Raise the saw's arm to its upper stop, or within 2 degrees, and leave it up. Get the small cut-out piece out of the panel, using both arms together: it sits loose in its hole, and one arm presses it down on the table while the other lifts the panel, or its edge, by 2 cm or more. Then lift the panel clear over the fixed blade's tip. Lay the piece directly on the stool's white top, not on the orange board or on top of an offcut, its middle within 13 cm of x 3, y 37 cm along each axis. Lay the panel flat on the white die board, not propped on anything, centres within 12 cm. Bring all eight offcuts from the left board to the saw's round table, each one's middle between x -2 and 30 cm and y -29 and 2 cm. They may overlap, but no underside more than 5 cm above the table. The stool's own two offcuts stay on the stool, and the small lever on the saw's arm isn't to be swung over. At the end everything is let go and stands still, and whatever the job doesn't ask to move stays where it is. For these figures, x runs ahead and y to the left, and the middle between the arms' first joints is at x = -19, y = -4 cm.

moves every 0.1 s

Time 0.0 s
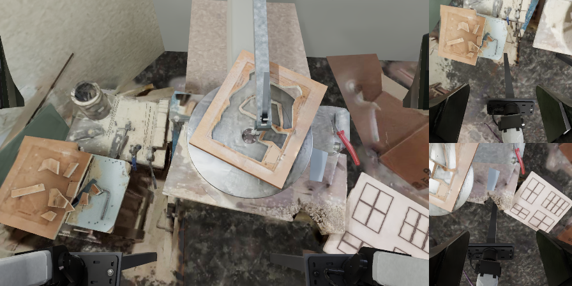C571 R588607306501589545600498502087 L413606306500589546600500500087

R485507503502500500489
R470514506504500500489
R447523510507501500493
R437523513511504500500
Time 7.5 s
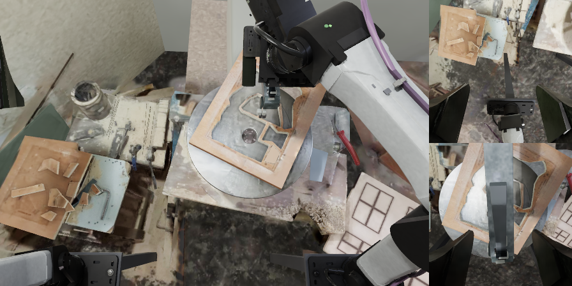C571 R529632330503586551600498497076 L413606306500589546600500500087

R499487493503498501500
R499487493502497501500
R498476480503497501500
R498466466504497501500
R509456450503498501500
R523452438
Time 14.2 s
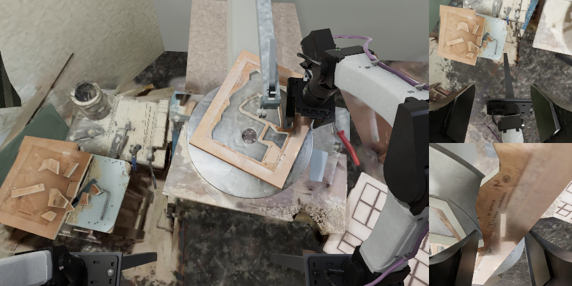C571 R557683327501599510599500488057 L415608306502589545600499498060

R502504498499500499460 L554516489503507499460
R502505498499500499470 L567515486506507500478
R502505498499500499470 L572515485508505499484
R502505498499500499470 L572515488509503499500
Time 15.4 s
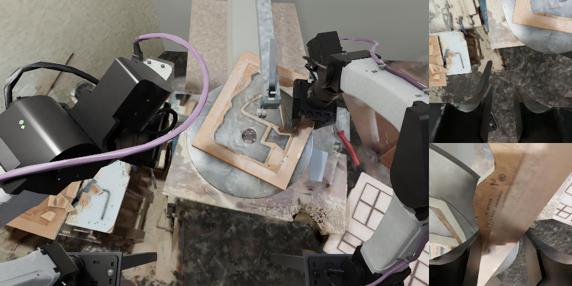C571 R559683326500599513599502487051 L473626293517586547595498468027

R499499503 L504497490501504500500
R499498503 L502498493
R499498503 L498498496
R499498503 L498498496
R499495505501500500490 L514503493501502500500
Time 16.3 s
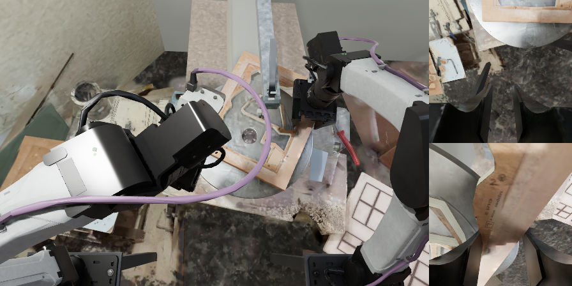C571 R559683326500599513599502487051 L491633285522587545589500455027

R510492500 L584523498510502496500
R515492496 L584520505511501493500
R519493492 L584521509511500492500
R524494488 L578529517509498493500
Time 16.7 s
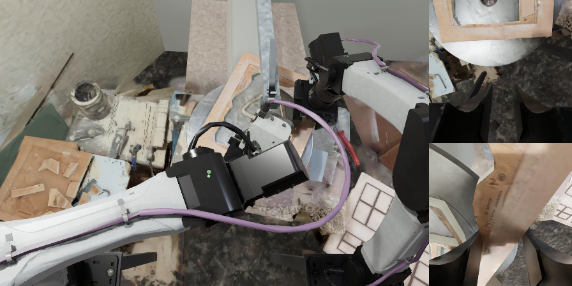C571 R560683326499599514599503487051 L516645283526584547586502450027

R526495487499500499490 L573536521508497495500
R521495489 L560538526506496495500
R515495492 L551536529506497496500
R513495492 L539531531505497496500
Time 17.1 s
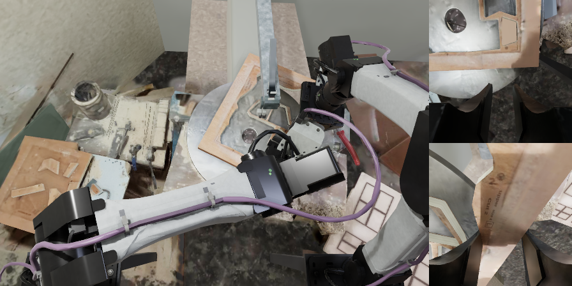C571 R563683325498599514599504486051 L534661288527583549587502450027

R512495492 L532527535505497496500
R512495492 L525525536505498497500
R512495492 L520524538504498498500
R512495492 L514515528504500499500
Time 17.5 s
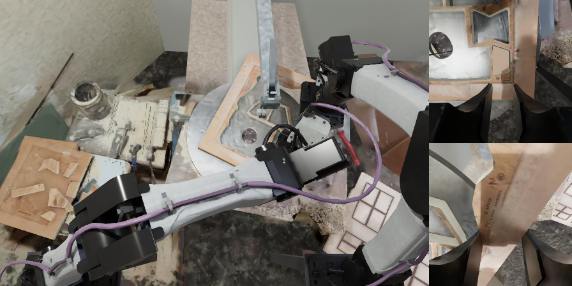C571 R563683325498599515599504486051 L541670297527582551588501453027

R512495492 L509506517503501499500
R512495492 L506499508503501499500
R512495492 L505497506
R512495492 L504498506
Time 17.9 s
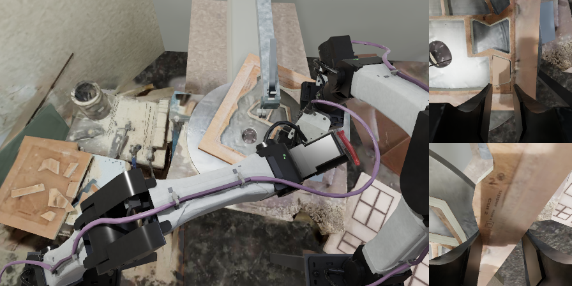C571 R563683325498599515599504486051 L542671299528581552588500453027

R512494492 L503498505
R512494492 L503498505
R512495492 L502498505
R512494492 L502498505
R512494492 L502499505
R512494492 L502499505
R512494492 L502499505
R512495492 L502498505
R512495492 L502499505
R512494492 L502499505
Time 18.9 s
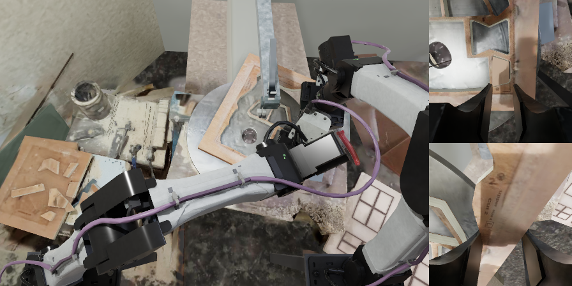C571 R563683325498599515599504486051 L542671299528581552588500452027

R512495492 L502499504
R512495492 L502499504
R512495492 L502498505
R512494492 L502499505
R512494492 L502499504
R512494492 L502499505
R512495492 L502499504
R512495492 L502499504
R512495492 L502499504
R512494492 L502499504
R512495492 L501499508503500500500
R512495492 L499499516506500497500
R512495492 L495500522510500495500
R512494492 L491502523510499496500
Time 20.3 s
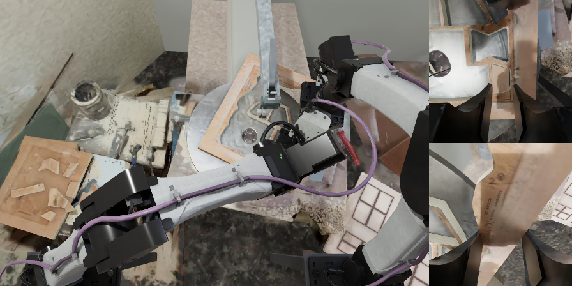C571 R563683325498599515599504487051 L542674302530578554587500451027

R512494492 L491496518508498497500
R512494492 L500481513507498495500
R512495492 L502478509506499495500
R512495492 L499480506505499497500
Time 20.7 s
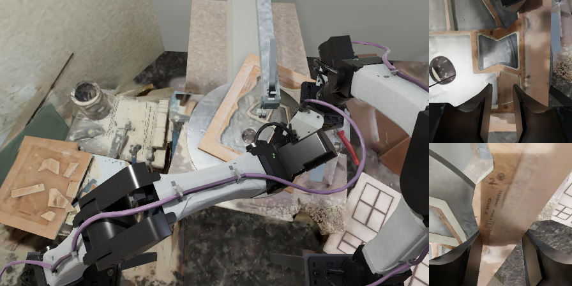C571 R563683325498599515599504487051 L542676304531576557587501451027

R512495492 L497481505504499497500
R512494492 L496482504504499498500
R512495492 L496483504503499498500
R512495492 L495483504503498498500
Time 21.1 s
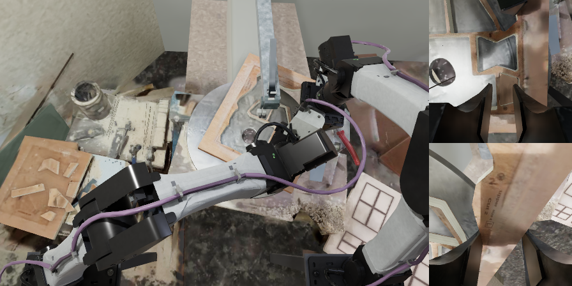C571 R563683325498599515599504487051 L542676305532576557587500451027

R512495492 L495483504503498498500
R512495492 L495483503503498498500
R512494492 L495483503503498498500
R512494492 L495483503503498498500
R512494492 L495483504503498498500
R512494492 L495483503503498498500
R512494492 L496484503503499498500
R512495492 L497486503503499498500
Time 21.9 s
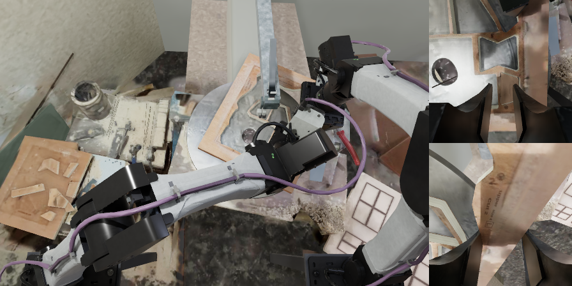C571 R563683325498599515599504487051 L542675305532575558587500451027

R512495492 L497488503
R512494492 L497488503
R512494492 L497487503
R512494492 L496488502
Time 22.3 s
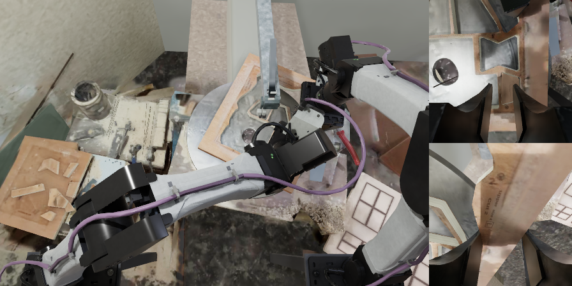C571 R563683325498599515599504487051 L542674305532574559587500451027

R512494492 L497489502
R512495492 L498491502
R512494492 L498492502
R512495492 L498493502
R512495492 L498493502
R512495492 L498493502
R506496498499500499490 L497497502
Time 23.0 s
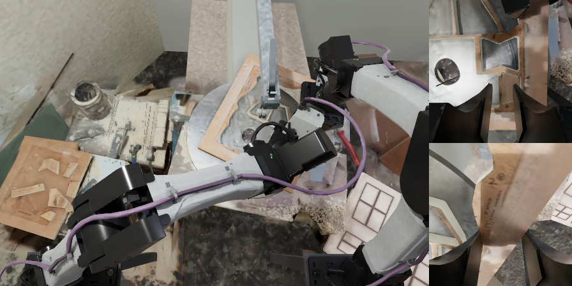C571 R563683325498599515599504487051 L541673305532574559587500452027

R500499503 L497503501
R500498503 L497508501
R501498503 L499511502
R502498503 L500509502
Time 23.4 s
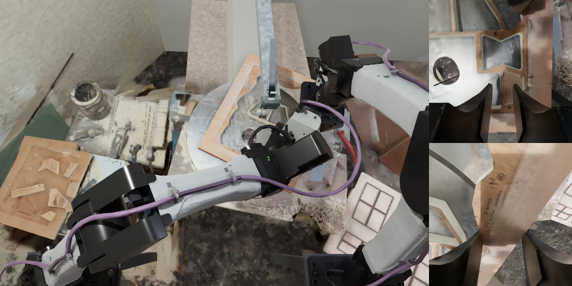C571 R563683325498599514599504487051 L541676305533574559588500452027

R502498503 L500509502
R503498503 L499511501500499501500
R503498503 L498512501
R502498503 L495516499498500504500
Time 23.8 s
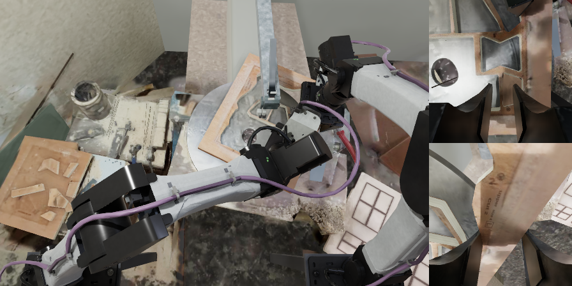C571 R563683325498599514599504487051 L541676305533573560588500452027

R502498503 L492521497497500505500
R502498503 L489526494496500507500
R502498503 L485532492495500509500
R502498503 L483536490494501510500
R502498503 L480539488493501512500
R503498503 L482537489493501511500
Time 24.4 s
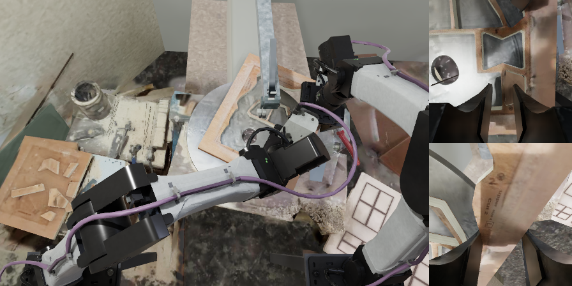C571 R563683325498599514599504487051 L540677305532574559588500452027

R502498503 L483535490493501511500
R502498503 L483535490493501511500
R502498503 L483535490493501511500
R502498503 L484535490493501510500
R503498503 L484535490493501510500
R502498503 L484534490493501510500
R502498503 L484534490493501510500
R502498503 L484534490493501510500
R503498503 L485534490493501510500
R503498503 L485534491494501510500
R502498503 L485533491494501509500
R499491506501500501490 L485533491494501509500
R495484508502500502490 L485533491494501510500
R496477508 L485533491494501510500
R497471507 L485533491494501509500
R498465507 L485533491494501509500
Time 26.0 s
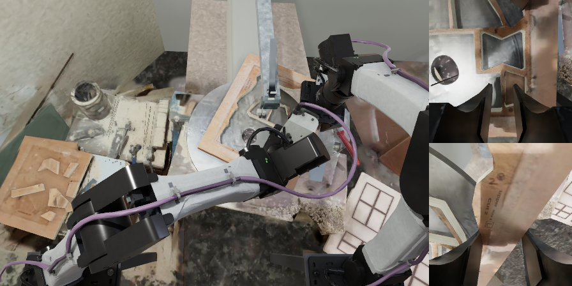C571 R563682324498599514599503487051 L540677305532574559588501452027

R499461506502500500490 L485533491494501510500
R500460505502500500490 L485533491494501509500
R502460503502500499490 L485533491494501509500
R501465503 L485533491494501510500
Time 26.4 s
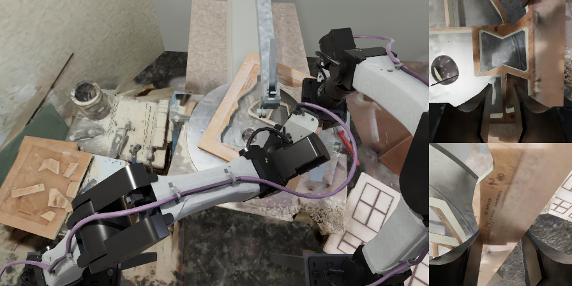C571 R563679324500599510599502486051 L540677305532574559588501452027

R501468505504500500490 L485533491494501510500
R500469507505500500490 L485533491494501510500
R499469509506500501490 L485533491494501510500
R499470510506500501490 L485533491494501509500
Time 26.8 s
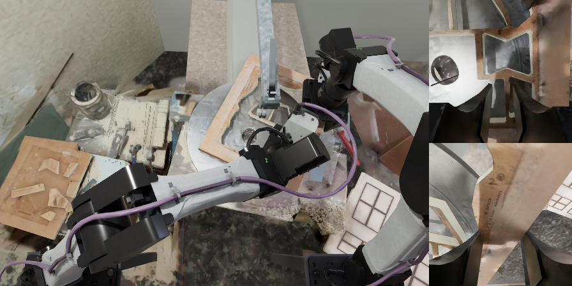C571 R564678323500600508599501486051 L540677305532574559588501452027

R499470510506500501490 L485533491494501510500
R499470510506500501490 L485533491494501510500
R499470510507500501490 L485533491494501509500
R499471511507500501490 L485532491494501509500
R499471511507500501490 L485533491494501510500
R499471511507500501490 L485533491494501510500
R499471511507500501490 L485533491494501510500
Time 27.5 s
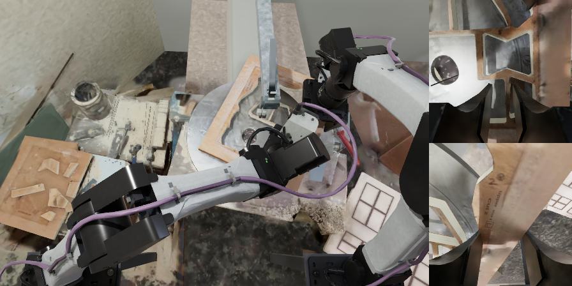C571 R564678323501600508599501486051 L540677305532574559588501452027

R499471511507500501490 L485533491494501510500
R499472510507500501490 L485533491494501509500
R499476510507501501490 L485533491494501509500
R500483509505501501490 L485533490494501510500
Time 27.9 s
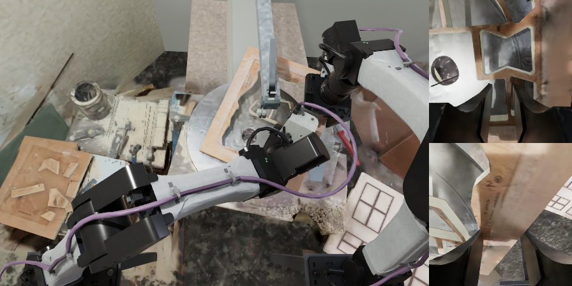C571 R563672324500599512599502487036 L540677305532574560588500452027

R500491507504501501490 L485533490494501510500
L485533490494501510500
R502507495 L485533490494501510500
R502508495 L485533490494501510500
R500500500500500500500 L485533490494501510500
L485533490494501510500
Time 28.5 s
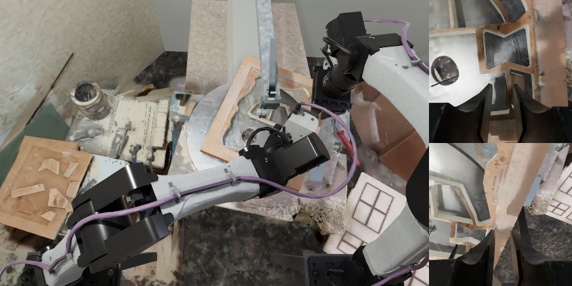C571 R563668327499599517599503487020 L540677305532574560588500452027

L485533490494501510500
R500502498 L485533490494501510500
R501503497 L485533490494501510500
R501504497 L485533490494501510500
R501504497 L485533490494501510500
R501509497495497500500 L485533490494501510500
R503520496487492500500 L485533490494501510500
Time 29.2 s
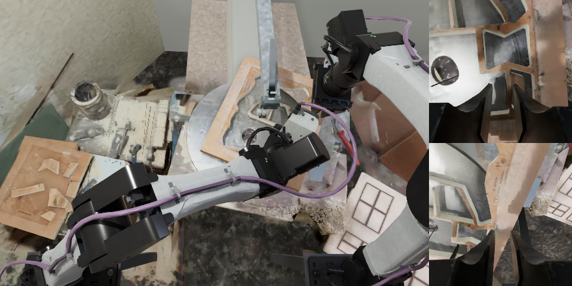C571 R563667328499598518599503487020 L540677305532574560588500452027

R504526495483490500500 L485533490494501510500
R504531492483491500500 L485533490494501510500
R504530483484493500500 L485533490494501510500
R505522482488496500500 L485533490494501510500
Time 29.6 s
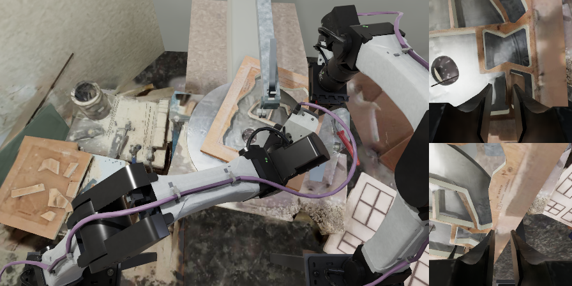C571 R562670329498599511600503494020 L540677305532574559588500452027

R504517487491497500500 L485533490494501510500
R505517488492498500500 L485533490494501510500
R505517489492498500500 L485533490494501510500
R505517489492499500500 L485533490494501510500
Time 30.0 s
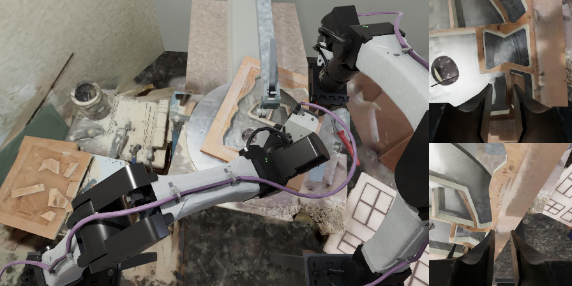C571 R562670329497599510600503495020 L540677305532574559588500452027

R505517489492499499500 L485533490494501510500
R505518489492499499500 L485533490494501510500
R505518489492499499500 L485533490494501510500
R505518489492499499500 L485533490494501510500
R505518489492499499500 L485533490494501510500
R505518489492499499500 L485533490494501510500
R505517489492499499500 L485533490494501510500
R504513490494499500500 L485532490494501510500
R502507493496499500500 L485533490494501510500
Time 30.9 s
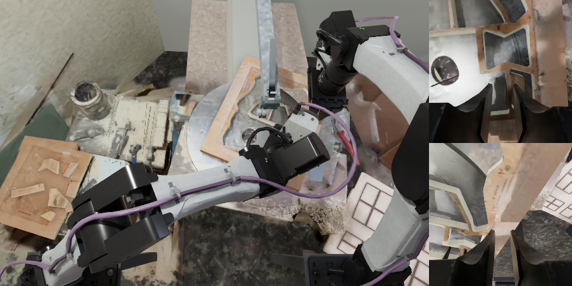C571 R563673328498600505600502495020 L540677305532574559588500452027

R501504494 L485533490494501510500
R500504494 L485533490494501510500
R500504494 L485533490494501510500
R500504494 L485533490494501510500
R500504494 L485533490494501510500
R500504494 L485533490494501510500
R500504495 L485533490494501510500
R500504495 L485533490494501510500
R500503496 L485533490494501510500
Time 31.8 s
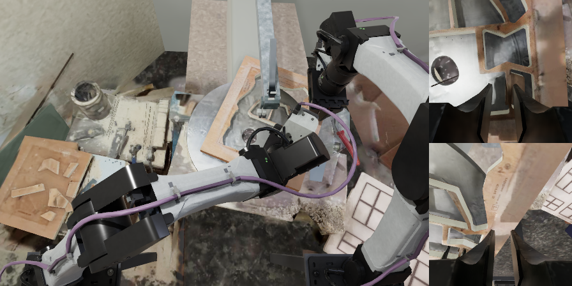C571 R563673327498600505600502496020 L540677305532574559588500452027

R500503496 L485533490494501510500
R500503496 L485533490494501510500
R500504496498500500540 L485533490494501510500
R500504497499500500540 L485533490494501510500
R500503497499500500540 L485533490494501510500
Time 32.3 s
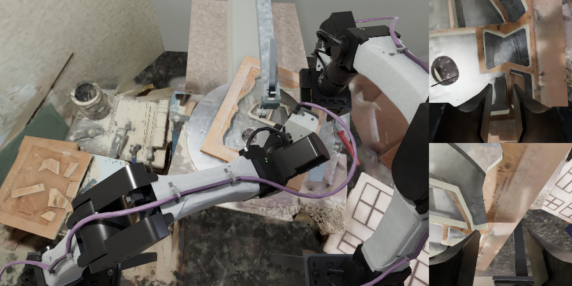C571 R563673327498600504600502496062 L540677305532574559588500452027

R500503497499500500516 L485533490494501510500
R500502498499500500510 L485533490494501510500
R500502498 L485533490494501510500
R500502498 L485533490494501510500
R500502498 L485533490494501510500
R500502498 L485533490494501510500
R500502498 L485533490494501510500
R501506498 L485532490494501510500
R502509497 L485533490494501510500
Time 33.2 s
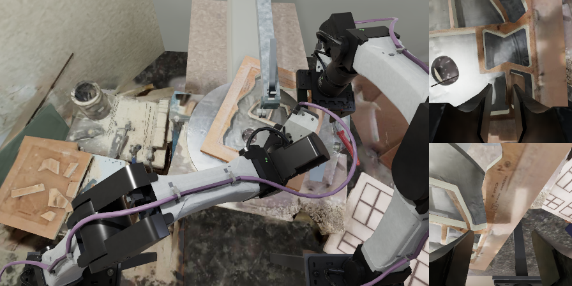C571 R563674326498600503600502496075 L540677305532574559588500452027

R503512498 L485533490494501510500
R503513501 L485533490494501510500
R502516505 L485533490494501510500
R500518507503500500500 L485533490494501510500
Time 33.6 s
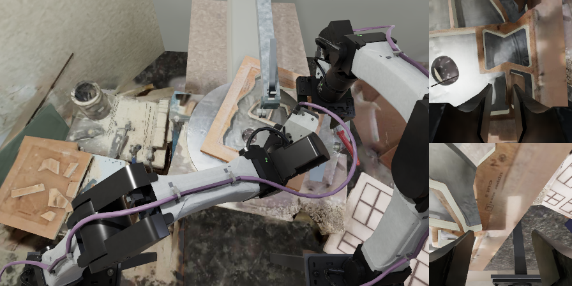C571 R564677323498600499600502496075 L540677305532574559588500452027

R499517509504500500500 L485533490494501510500
R499514510504500500500 L485533490494501510500
R499511509504500500500 L485532490494501510500
R499510509504500500500 L485533490494501510500
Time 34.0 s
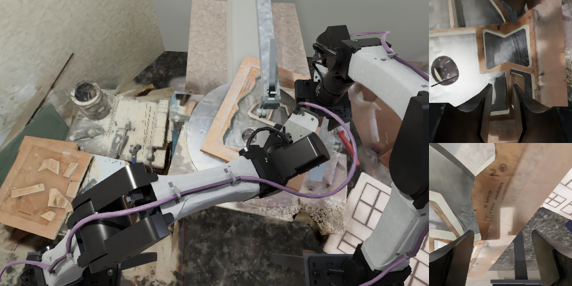C571 R564681324498600499600502496075 L540677305532574559588500452027

R499507509504500500500 L485533490494501510500
R499505509504500500500 L485533490494501510500
R499504508504500500500 L485533490494501510500
R500504508504500500500 L485533490494501510500
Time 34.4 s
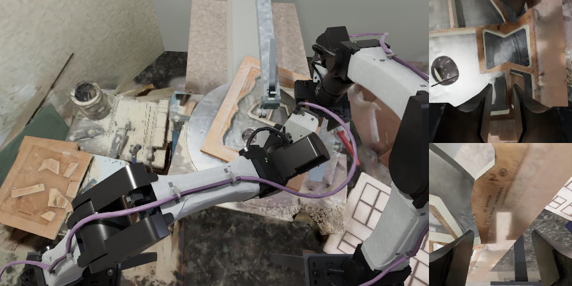C571 R564682324498600500600502496075 L540677305532574559588500452027

R499504508504500500500 L485533490494501510500
R499503508504500500500 L485533490494501510500
R499502508504500500500 L485533490494501510500
R499502508503500500500 L485533490494501510500
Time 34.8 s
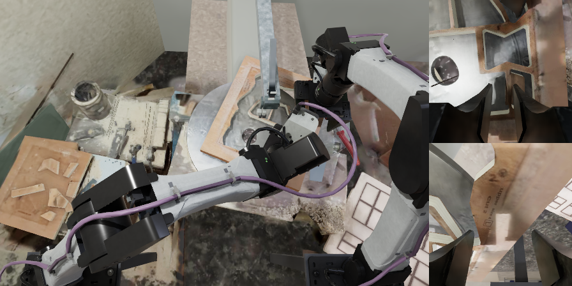C571 R564682324498600500600502496075 L540677305532574559588500452027

R499502508503500500500 L485533490494501510500
R499502508504500500500 L485533490494501510500
R499502508504500500500 L485533490494501510500
R500502508504500500500 L485533490494501510500
R499501508504500500500 L485533490494501510500
R499501508504500500500 L485533490494501510500
R499501508504500500500 L485533490494501510500
R499501508504500500500 L485533490494501510500
R499501508504500500500 L485533490494501510500
R500501507503500500500 L485533490494501510500
R500500505 L485533490494501510500
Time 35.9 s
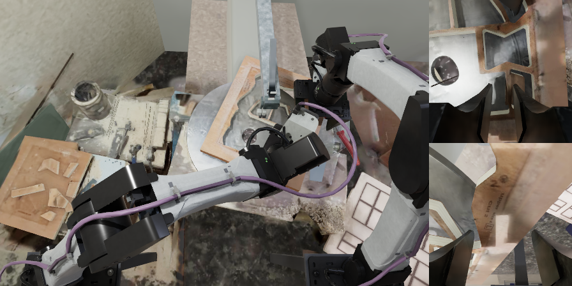C571 R564682325498600502600502496075 L540677305532574559588500452027

R500500503 L485533490494501510500
R500500503 L485533490494501510500
R500500502 L485533490494501510500
R500500502 L485533490494501510500
R500500502 L485533490494501510500
R500500502 L485533490494501510500
R500500502501500500460 L485533490494501510500
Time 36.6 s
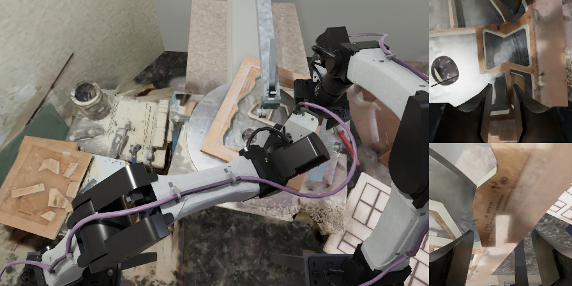C571 R564682325498600502600502496068 L540677305532574559588500452027

R500500502501500500460 L485533490494501510500
R500500502501500500460 L485533490494501510500
R500500500500500500469 L485533490494501510500
R500500500500500500469 L485533490494501510500
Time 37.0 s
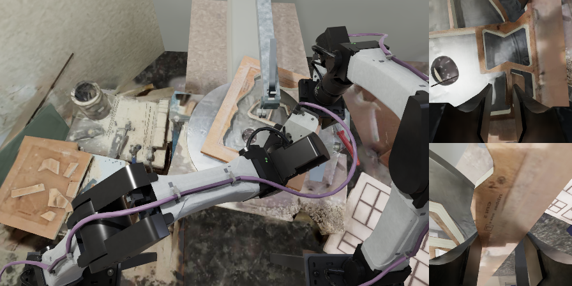C571 R564683326498600503600503495052 L540677305533574559588500452027

R500500500500500500469 L485533490494501510500
L485533490494501510500
L485533490494501510500
L485533490494501510500
L485533490494501510500
R498496501501500500490 L485533490494501510500
R496493502503500501490 L485532490494501510500
R495489502505500501490 L485533490494501510500
R494484503507500500490 L485533490494501510500
R495481502508500499490 L485533490494501510500
R494477501509500498490 L485533490494501510500
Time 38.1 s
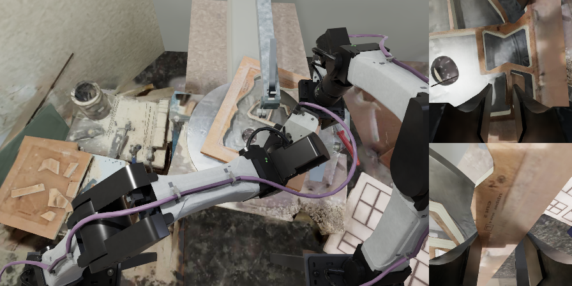C571 R564683325497600505600503495052 L540677305533574559588500452027

R494475502509500497490 L485533490494501510500
R495474503510501497490 L485533490494501510500
R497476506509501498490 L485533490494501510500
R498477507508502499490 L485533490494501510500
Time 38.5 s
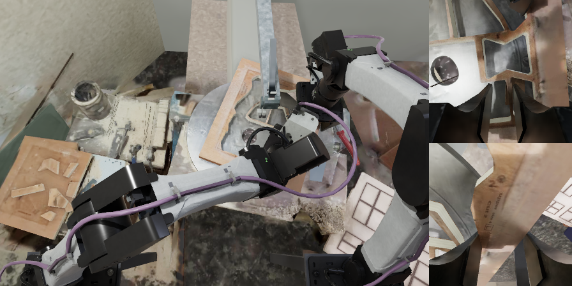C571 R563681324501600507600500496052 L540677305533574559588500452027

R498478508507501500490 L485533490494501510500
R498478507507501501490 L485533490494501510500
R497479507507501501490 L485532490494501510500
R498479508507501501490 L485533490494501510500
R498479508507501500490 L485533490494501510500
R498478508507501500490 L485533490494501510500
R498478508507501500490 L485533490494501510500
R498478508507501501490 L485533490494501510500
R497478508507501501490 L485533490494501510500
R497479508507501501490 L485533490494501510500
R498478507507501500490 L485533490494501510500
R498478507507501500490 L485533490494501510500
R498479508507501500490 L485533490494501510500
R497479507507501501490 L485533490494501510500
R497479507507501501490 L485533490494501510500
R497478507507501501490 L485533490494501510500
R498478508507501501490 L484533490494501510500
R498479508507501500490 L485533490494501510500
R498479508507501500490 L485533490494501510500
R498479507507501500490 L485533490494501510500
R497478507507501501490 L485532490494501510500
R497478508507501501490 L485533490494501510500
R497479507507501501490 L485533490494501510500
R498475507508501500490 L485533490494501510500
R498472508508501500490 L485533490494501510500
R498469508509501500490 L485532490494501510500
R497467507509501500490 L485533490494501510500
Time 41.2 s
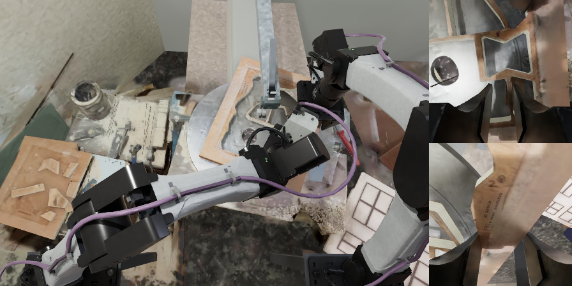C571 R563680324501600509600499496052 L540677305533574559588500452027

R497467506509501500490 L485532490494501510500
R497469505508501500490 L485533490494501510500
R497472504506501500490 L485533490494501510500
R497475503506501500490 L485533490494501510500
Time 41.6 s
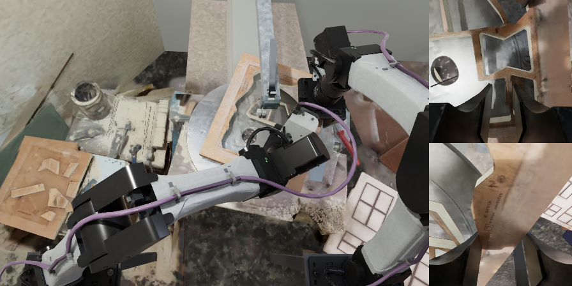C571 R563678325502599511600498496052 L540677305533574559588500452026

R497476503506501501490 L484533490494501510500
R497476504506501501490 L485533490494501510500
R497476504506501501490 L485533490494501510500
R497476504506501501490 L485533490494501510500
R497476504506501501490 L484533490494501510500
R497476504506501501490 L484533490494501510500
R497477504505501501490 L485533490494501510500
R498482504504501501490 L484533490494501510500
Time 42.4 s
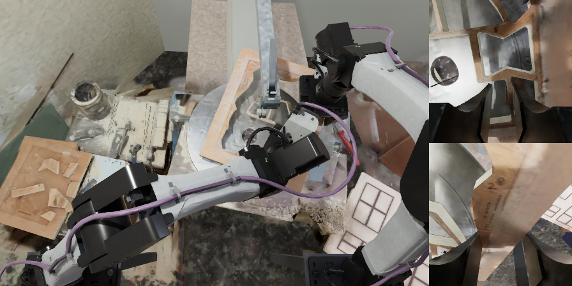C571 R563674325502599514600498496051 L540677305533573559588500452026

R498490504 L484533490494501510500
R499494504 L484533490494501510500
R499495504 L485533490494501510500
R499495504 L484533490494501510500
R499495504 L484533490494501510500
R499495504 L484533490494501510500
R498495504 L485533490494501510500
R499495504 L484533490494501510500
